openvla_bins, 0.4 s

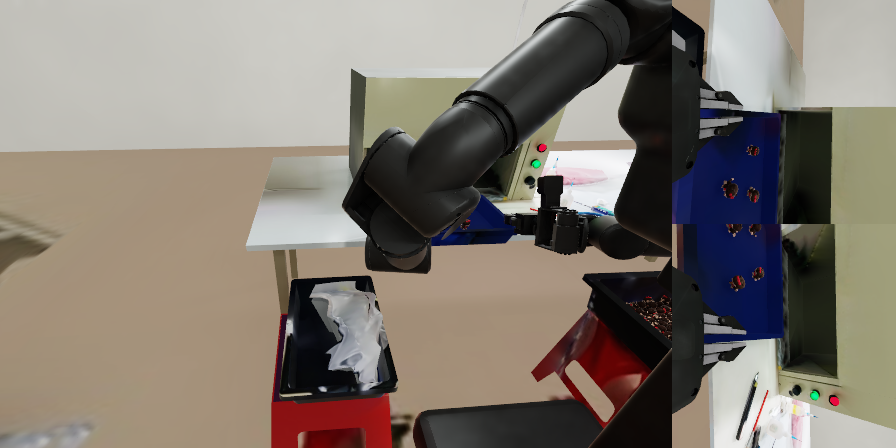R 515 -16 906, -4 -16 99, 100 -2 4, 13. L 137 -3 884, -10 -17 98, 99 -5 9, 13. Camera 495, 0 -86 -51

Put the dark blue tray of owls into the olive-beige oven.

133 117 122 129 128 127 0 134 117 122 128 128 128 0
